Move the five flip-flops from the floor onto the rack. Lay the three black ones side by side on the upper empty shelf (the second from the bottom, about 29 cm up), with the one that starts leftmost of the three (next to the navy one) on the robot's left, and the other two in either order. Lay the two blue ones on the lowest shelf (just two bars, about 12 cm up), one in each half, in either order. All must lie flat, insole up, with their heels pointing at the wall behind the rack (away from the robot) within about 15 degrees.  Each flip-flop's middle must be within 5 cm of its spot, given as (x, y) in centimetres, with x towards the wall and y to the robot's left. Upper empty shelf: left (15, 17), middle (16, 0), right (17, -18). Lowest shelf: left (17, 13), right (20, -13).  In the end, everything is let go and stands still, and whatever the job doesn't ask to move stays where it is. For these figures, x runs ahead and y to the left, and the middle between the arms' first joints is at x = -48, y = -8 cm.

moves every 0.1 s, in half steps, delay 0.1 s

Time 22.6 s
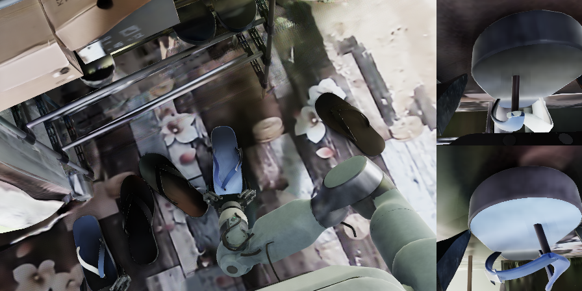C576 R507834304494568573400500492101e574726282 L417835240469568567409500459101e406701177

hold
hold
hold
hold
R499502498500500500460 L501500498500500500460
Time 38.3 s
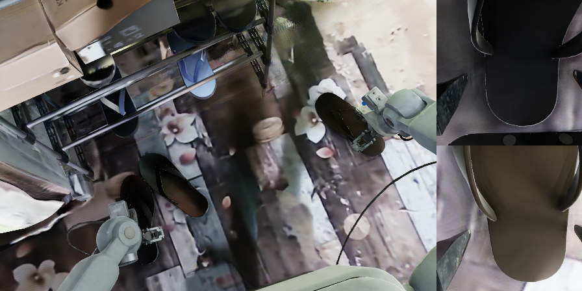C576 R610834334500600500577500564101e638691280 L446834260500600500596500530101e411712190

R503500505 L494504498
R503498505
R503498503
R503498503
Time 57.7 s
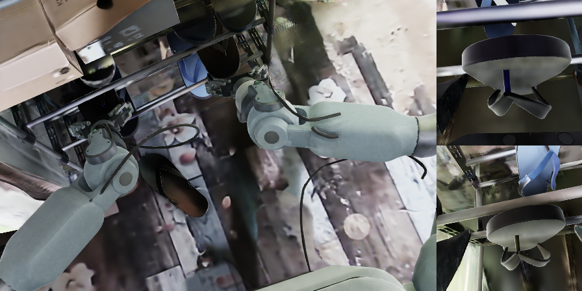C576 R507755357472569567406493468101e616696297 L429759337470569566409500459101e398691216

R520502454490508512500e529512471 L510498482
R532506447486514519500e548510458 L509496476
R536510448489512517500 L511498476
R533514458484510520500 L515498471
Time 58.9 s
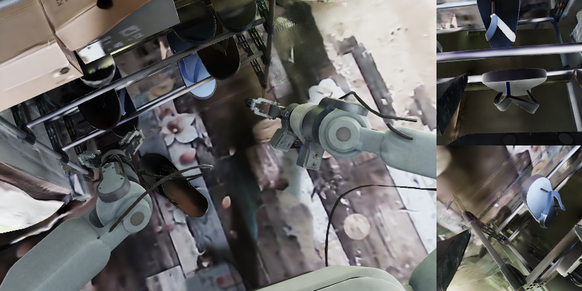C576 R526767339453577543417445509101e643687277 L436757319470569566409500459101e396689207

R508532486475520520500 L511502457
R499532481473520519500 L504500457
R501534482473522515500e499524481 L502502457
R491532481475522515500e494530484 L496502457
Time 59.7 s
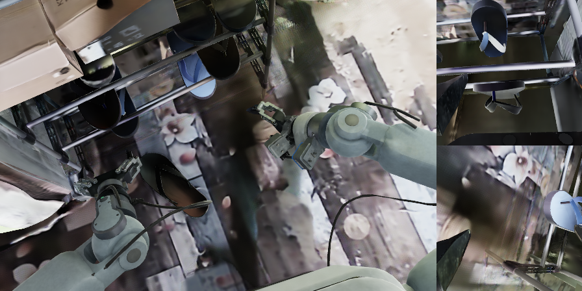C576 R523779330446579529441439553101e643693271 L434756305470569566409500459101e393682195

R473534471473524513500 L477504466
R473534471473524513500 L474502469
R471534471472524510500 L474504469
R469534470472524510500 L474504469
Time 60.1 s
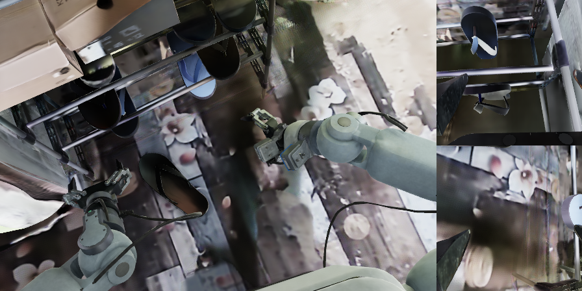C576 R518785324443579523457448574101e639700269 L429756299470569566409500459101e392675188

R467532469472526510500 L472504469
R468534468473528507500 L471502471
R465534469473526507500 L471502471
R462532466473526507500 L474504469
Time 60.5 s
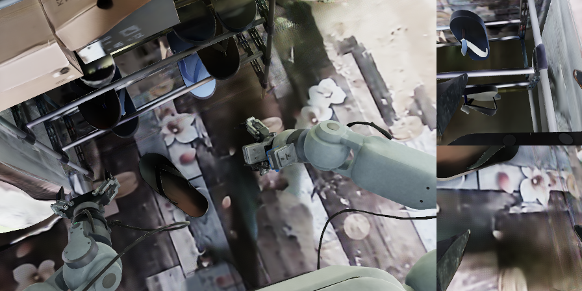C576 R511791318442580518476462589101e634709266 L423756294470569566409500459101e391667182

R465534469474528505500e459556463 L472504469
R460534465474530503500e454558457 L472504469
R459534463472532502500 L471504471
R456532464477530501500 L472504469
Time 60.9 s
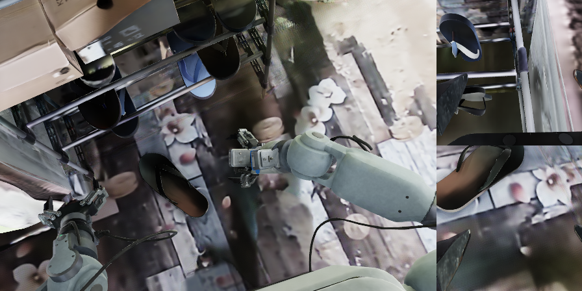C576 R502799310444581514499482598101e624720258 L416756288471569566409500459101e392657177

R456532466477532499500 L470504468
R455534462480530504500 L467504469
R471520477488520498500 L481504480
R476524474486522492500e291582269 L481504480
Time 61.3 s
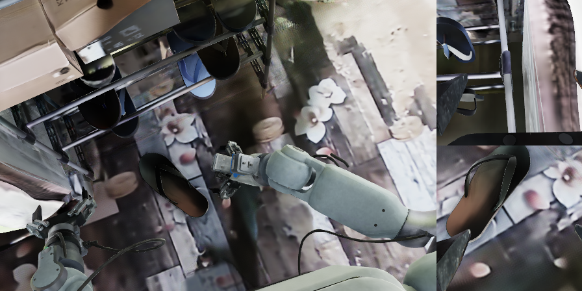C576 R495804304445582514516494598101e613729249 L412756284471569566409500459101e392651173

R481514488490518491500e303576285 L488504486e501482496
R495518475483522493500e340552323 L491506489
R525528478483518493500e412518395 L501504498
R514514488490508499500
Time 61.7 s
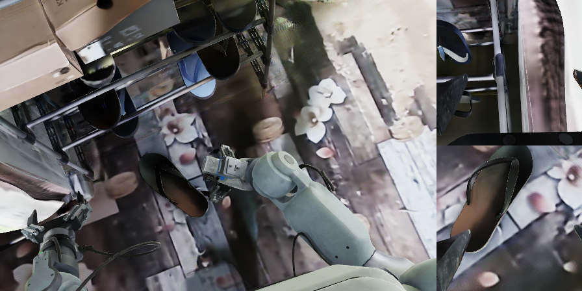C576 R491805302448584515522496597101e593738227 L410756282471569566409500459101e393648173

R505502504
hold
hold
hold
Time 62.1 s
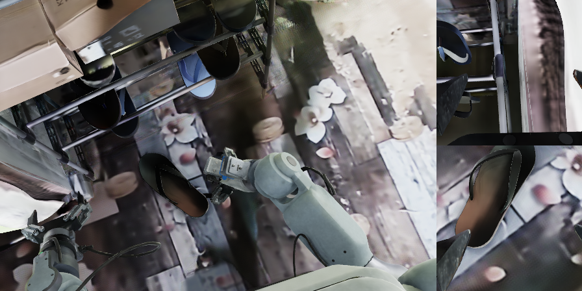C576 R492806302449585514524498597101e590738223 L410757281470569566409500459101e393648173

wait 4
R490498505502500509500
R481496509504502516500
R484500506502502513500
R492502498500500506500
R495500503500500506500e514498508
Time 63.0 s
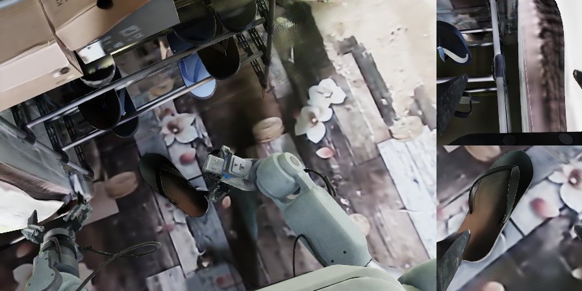C576 R489805304442580516525499597101e589738222 L410757281470570566409500459101e393648173

R491498503500500508500e518498510
R494502505502500507500
R488498505503500509500
R489500503502500509500
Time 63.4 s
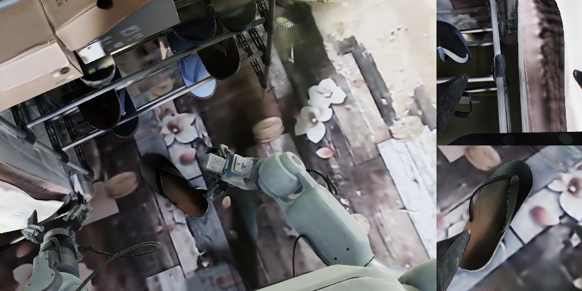C576 R486804305437576517525499597101e591738223 L410757281470570566409500459101e393648173

R494504498e521498515
Re523498515
R504504501
hold
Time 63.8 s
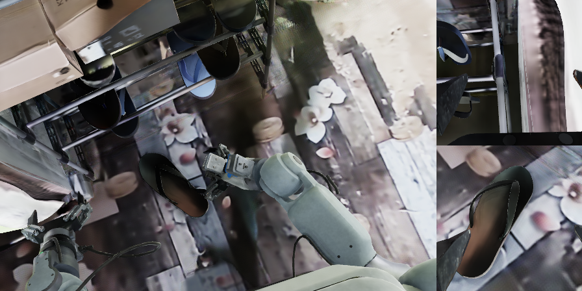C576 R485804305435574517525500597101e592738224 L410757281470570566409500459101e393648173

hold
hold
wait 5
R496496501e502500501
R480486504503502505500e503500509
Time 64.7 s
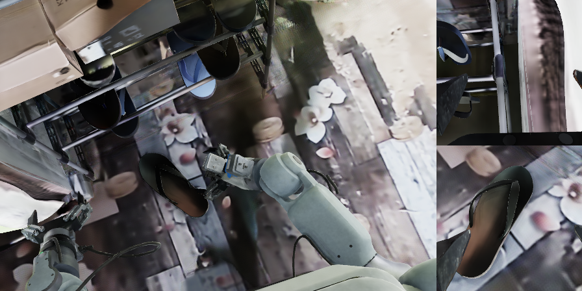C576 R485804305435574517525500597101e593738225 L410757281470570566409500459101e393648173

R458472508505502510500e507500519
R443462508507502512500e507500531
R433454507506504514500e510500543
R430456502504506514500e512498550
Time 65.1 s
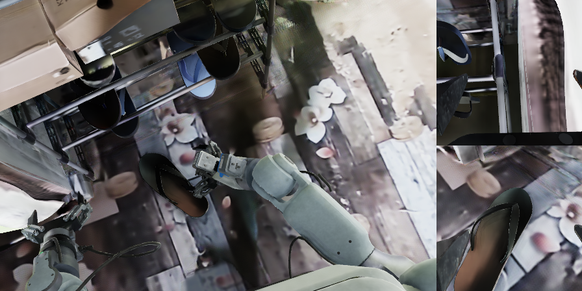C576 R476798307430569521528499596101e594738229 L410757281470570566409500459101e393648173

R433460495503506511500e513496556
R441470487502506509500e515494561
R454484478498508506500e517490563
R471502471494508500500e517488563
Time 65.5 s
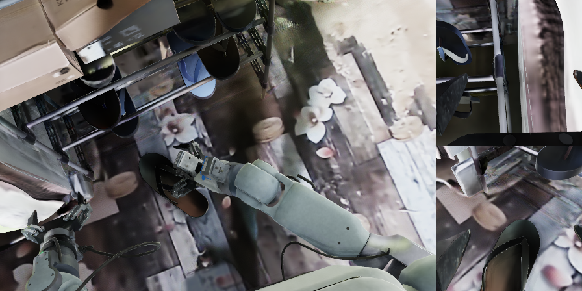C576 R463791306426562526535501594101e597737241 L410757281470570566409500459101e393648173

R489520467492508493500e517486563
R508534467493510488500e515484563
R527546466493510481500e516482559
R542556464494508479500e516480553
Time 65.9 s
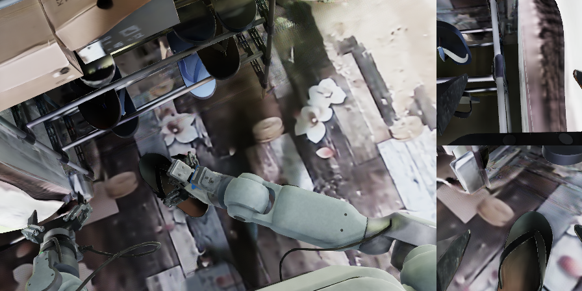C576 R463796300433568528543505590101e601734253 L410757281470570566409500459101e393648173

R548554471496506480500e513480548
R554552474496506478500e511482541
R552544480496506480500e507486531
R540532485498504485500e508488523
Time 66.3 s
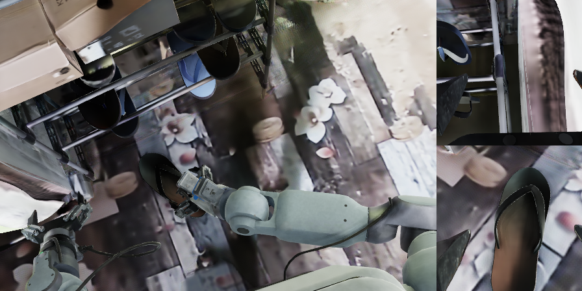C576 R474808295446579529549502587101e603730262 L410757281470570566409500459101e393648173

R525518493498502491500e504492514
R507506496e503496505
hold
hold
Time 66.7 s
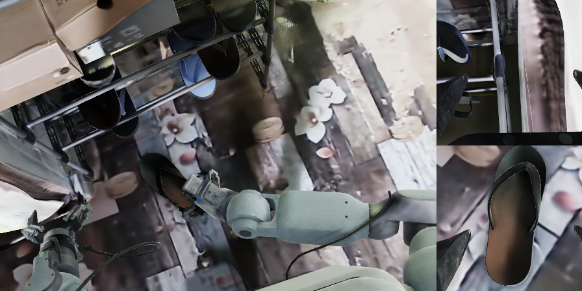C576 R478811293451582529551500586101e603729266 L410757281470570566409500459101e393648173

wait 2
R499512496493502488500
R500526492484504476500
R489524495481506473500e423474596
R493526504483506472500e414458614
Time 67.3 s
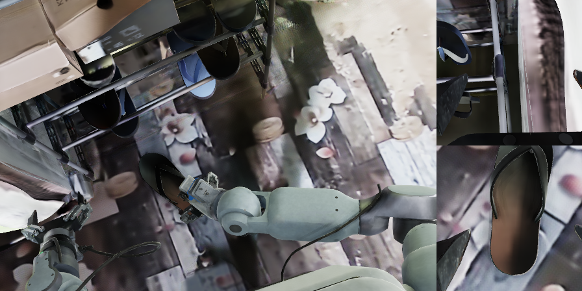C576 R479815290462590522553503585101e597729270 L410757281470570566409500459101e393648173

R494528507486504471500
R497530503484506470500
R498534501484506470500
R498538506486506469500e391450559
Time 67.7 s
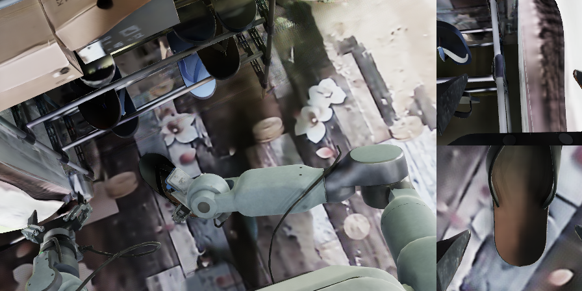C576 R478821288482598509558503581101e579721287 L410757281470570566409500459101e393648173

R500540508492504479500e414462537
R499536516499502489500
R507534506498502491500
R499526496497502495500e464484510
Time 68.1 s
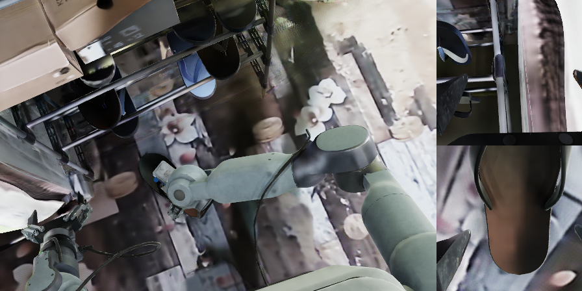C576 R479829290497600504561499580101e564715294 L410757281470570566409500459101e393648173

R497520491497502497500e464476516
R500516506499498496500
R496514505
R499514498499500498500
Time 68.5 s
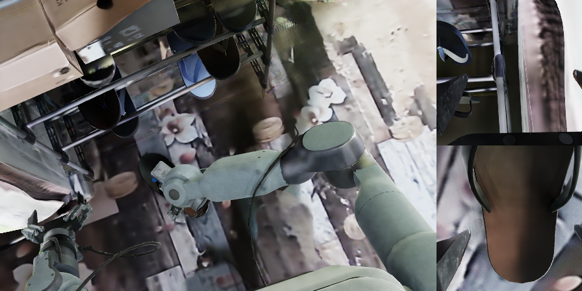C576 R478832289499600501561500579101e559712295 L410757281470570566409500459101e393648173

R497514495499502498500e471482508
R497512491e467478511
R496504505
R499500504
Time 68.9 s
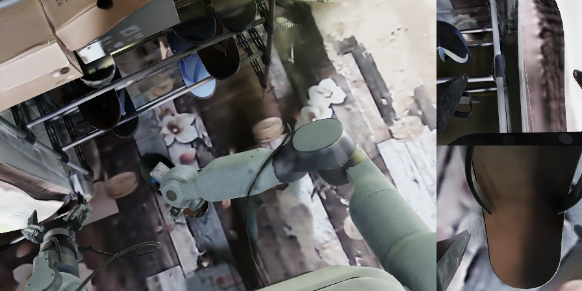C576 R479835289500600501562499579101e555710296 L410757281470570566409500459101e393648173

R497500497
R495500496
R495500496
R495500496
hold
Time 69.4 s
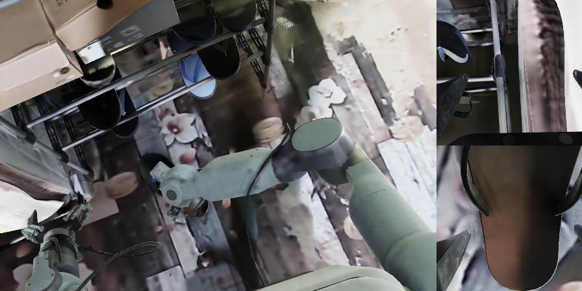C576 R478835289500600501561499579101e554710297 L410757281470570566409500459101e393648173

hold
hold
hold
R501500498498500499460
R500500500498500499460
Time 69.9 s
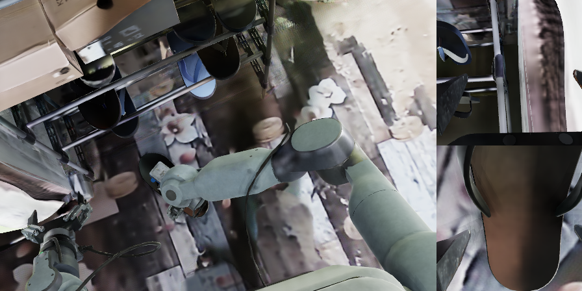C576 R478835289500600500561500579092e554710297 L410757281470570566409500459101e393648173

R500500500501500498460
R500498500500500500460
R500498500500500500460
R502500501500500500460
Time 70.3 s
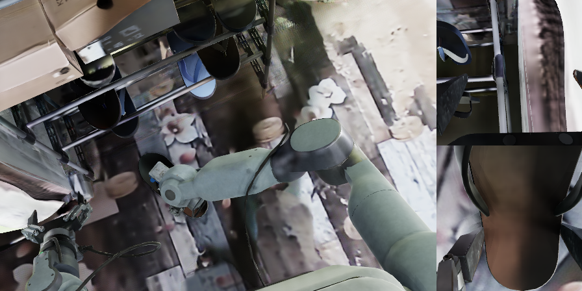C576 R478835289500600500561500579073e554709297 L410757281470570566409500459101e393648173

R501474502501484498490
R503446503499468498490
R502448513500462500490
R508466521500462500490
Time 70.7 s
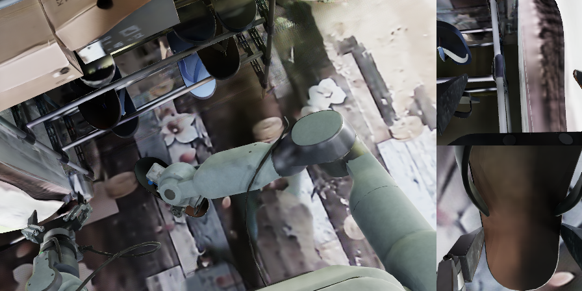C576 R478828289501600499547501588073e553703301 L410757281470570566409500459101e393648173

R520486525502460499490
R521494529502460499490
R526500526501462498490
R523498528501462496490
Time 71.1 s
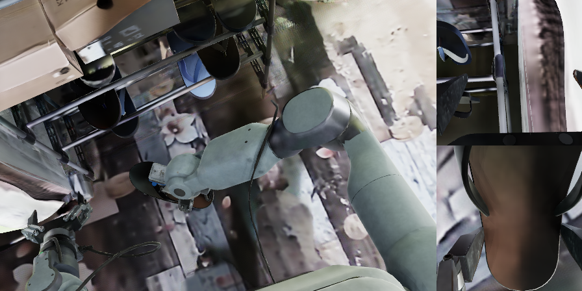C576 R482826293499600500520500598073e549690308 L410757281470570566409500459101e393648173

R521496527501462496490
R522498525499462496490
R521498527500462494490
R521498529501464496490
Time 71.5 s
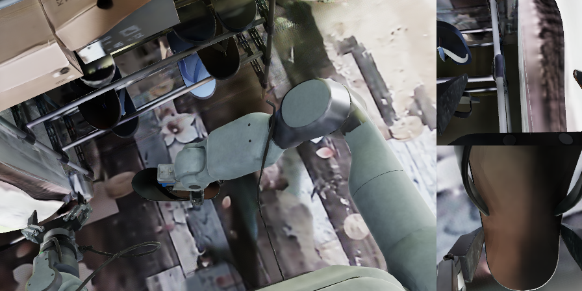C576 R486826297499600499495501600073e548685310 L410757281470570566409500459101e393648173

R518498530501464496490
R519498528501464498490
R519498528500466500490
R521498529502464501490
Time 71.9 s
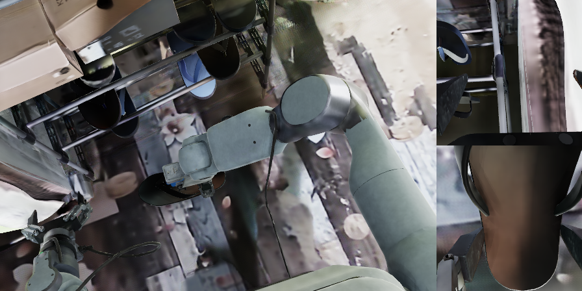C576 R490826302501600499468501595073e548682312 L410757281470570566409500459101e393648173

R521498529502464501490
R521498527501464498490
R522498525501464498490
R519498528500464500490
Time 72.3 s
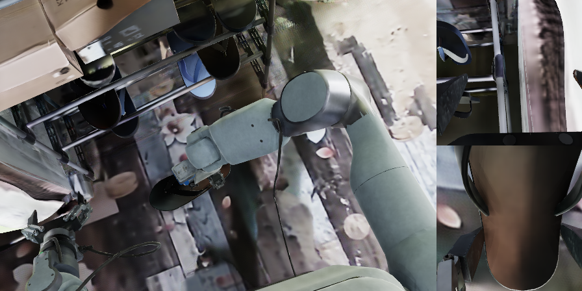C576 R494826307501600500444501583073e547678313 L410757281470570566409500459101e393648173

R521498529500462500490
R520498531502464501490e517496507
R521498529500464500490e523500507
R520498525498466499490
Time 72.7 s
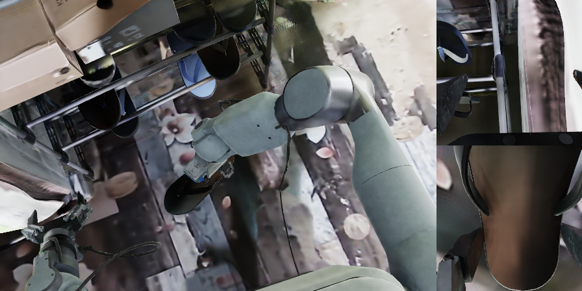C576 R498826313501600501423500563073e548676314 L410757281470570566409500459101e393648173

R520500523500466500490
R521498529502464501490e521500506
R521498529500462500490e529506507
R520500523498466499490
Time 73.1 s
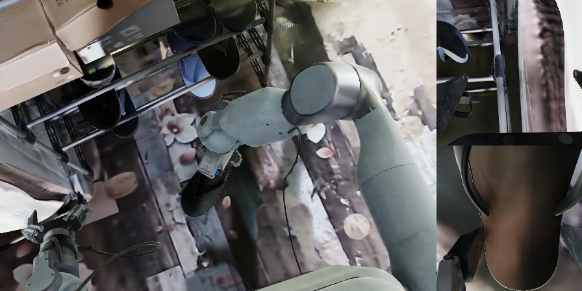C576 R503826319501600501408500540073e551675315 L410757281470570566409500459101e393648173

R518502522500466500490
R519500527500464500490e522502504
R518496530502464501490e530506505
R519500527499468502490
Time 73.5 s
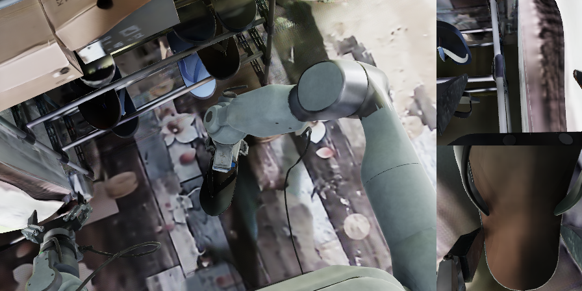C576 R507826324501600501401501513073e554675316 L410757281470570566409500459101e393648173

R519502520498464501490
R521500527500464500490
R518498530502464499490e524508503
R515502525502464501490e530514503
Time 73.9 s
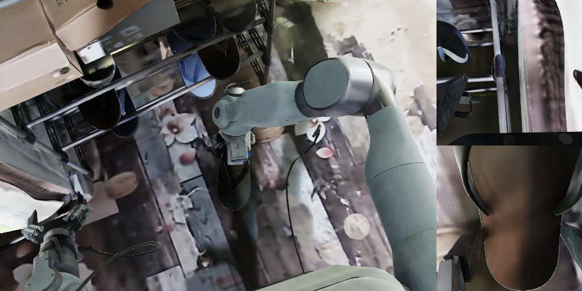C576 R511826328501600500401501486073e556674316 L410757281470570566409500459101e393648173

R511518514498468501490
R507526506498470499490
R503520503500480500490e508526494
R502518501500486500490e520528496
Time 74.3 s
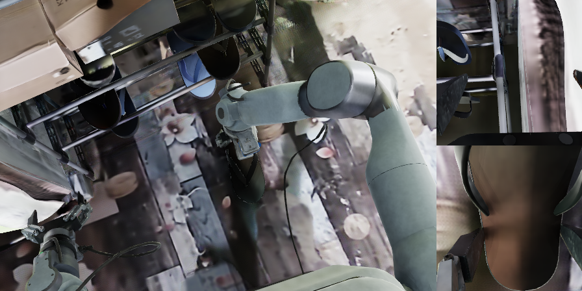C576 R513829331500600500407501463073e558678316 L410757281470570566409500459101e393648173

R501518498499490502490
R499516498499490502490
R501514498498488499490
R500514500500488500490e511524493
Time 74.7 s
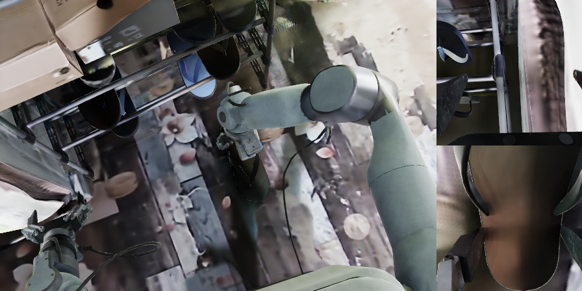C576 R513832331500600500411500455073e560682315 L410757281470570566409500459101e393648173

R498514499500490500490e515528492
R501512496498496499490
R500506500
hold
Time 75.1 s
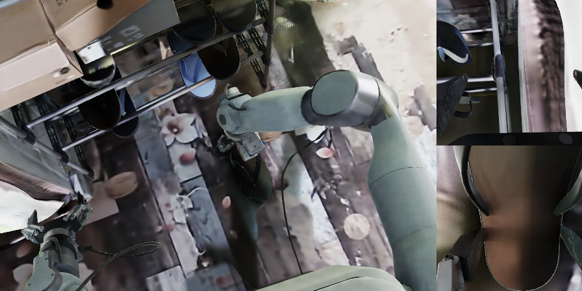C576 R514834331501600500414501450073e561685314 L410757281470570566409500459101e393648173

R495500496
R497500497
R497502497
hold
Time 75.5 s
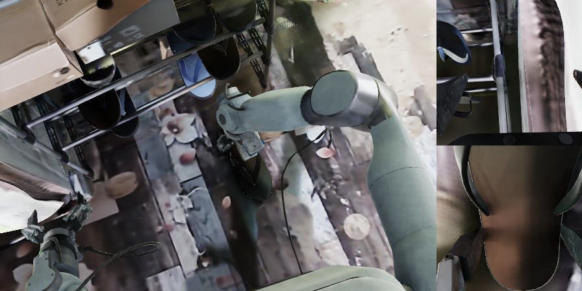C576 R513835331501600500414501449073e561685314 L410757281470570566409500459101e393648173

hold
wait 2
R500500500500500500530
R500500500500500500530
R500500500500500500526
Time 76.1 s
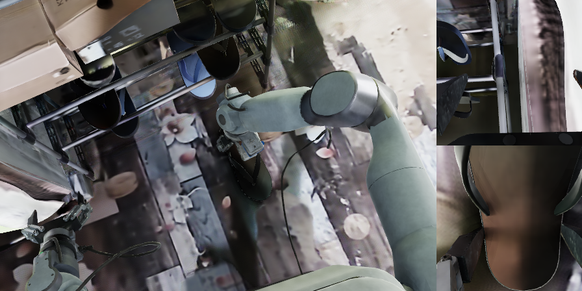C576 R513835331500600500414500449092e561685313 L410757281470570566409500459101e393648173

R500500500500500500509
hold
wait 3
R510498480514502508500
R522498463526504516500
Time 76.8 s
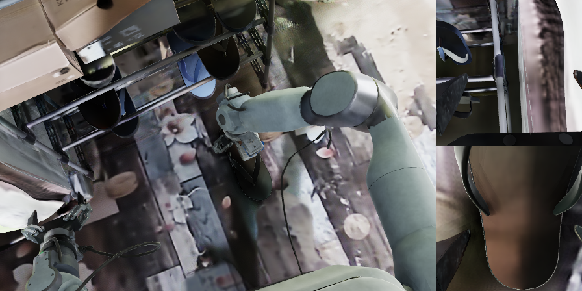C576 R513835332499600503413501450101e563685314 L410757281470570566409500459101e393648173

R534500435526504516500
R528500435526504516500e566516497
R525502438526504516500e555530489
R526504439526506516500
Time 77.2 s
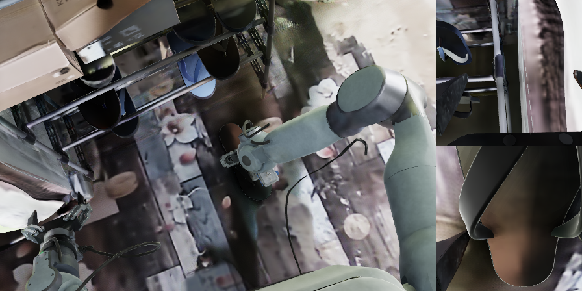C576 R517834324485594529411500454101e574687314 L410757281470570566409500459101e393648173

R525504443527506514500
R527506450528506512500
R521508465515502506500
R515508469513502506500e535544473
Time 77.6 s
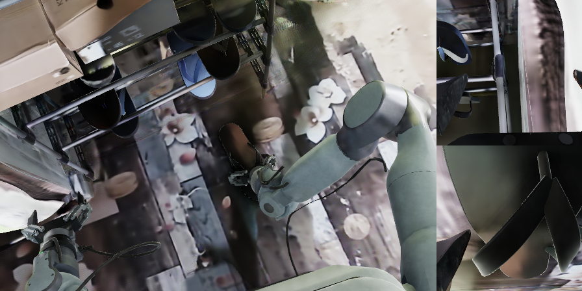C576 R521834316478586545410500456101e578694311 L410757281470570566409500459101e393648173

R511500484520504510500e542552464
R525510472516506509500
R515506484509502505500
R511504491510502503500e526530474
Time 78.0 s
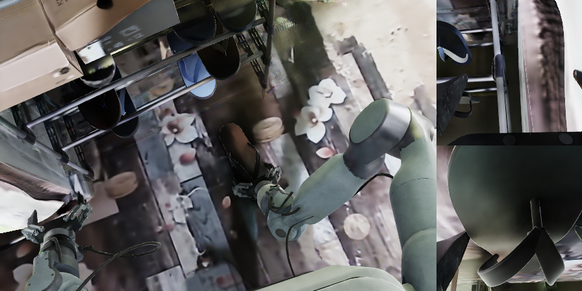C576 R523835311473579556410500457101e583703304 L410757281470570566409500459101e393648173

R508502494513502506500e532538468
R517508484511506505500
R516506488511504505500
R514504489513504506500e551544448
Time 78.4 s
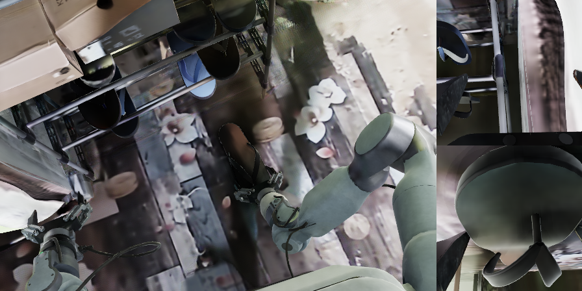C576 R523835310470572562410499457101e587709299 L410757281470570566409500459101e393648173

R517506492508504502500e549532456
R516508494
R507500506
R505498506
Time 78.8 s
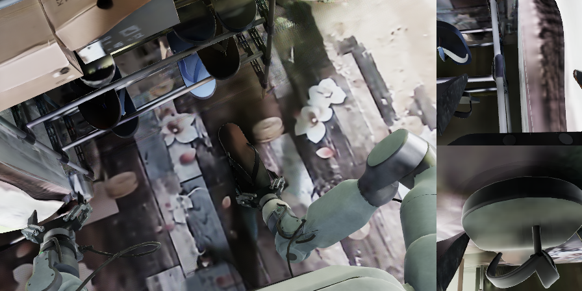C576 R524835308469569566409499458101e594714293 L410757281470570566409500459101e393648173

R505500504
R505500504
R503500503
hold
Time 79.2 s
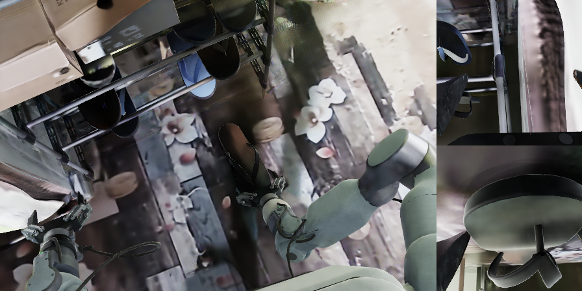C576 R524835308470569566409499459101e594714293 L410757281470570566409500459101e393648173

hold
hold
R500500500500500500460
R500500500500500500460
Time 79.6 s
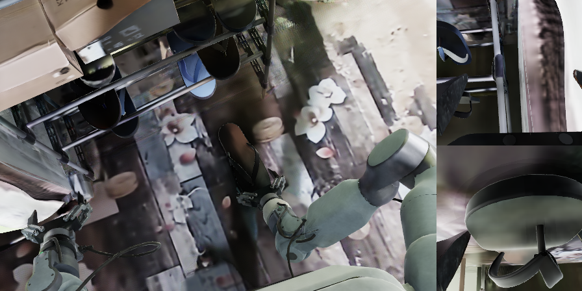C576 R524835308470569566409499459097e594714293 L410757281470570566409500459101e393648173

R502500501500500500460
R500500500500500500460
R500500500500500500460
R500500500500500500460
